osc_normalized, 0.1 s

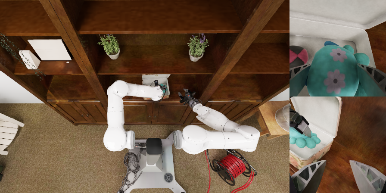R 476 -268 147, 86 34 -37, 46 -83 32, 45. L 554 -75 86, 63 -15 -76, 4 -97 23, 70. Camera -187 41 1264, 49 1 -87, 0 -100 -1

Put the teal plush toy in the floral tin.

[0.000, 0.000, 0.000, 0.000, 0.000, 0.000, -0.05, 0.018, -0.003, -0.031, -0.004, -0.009, 0.002, 0.32]
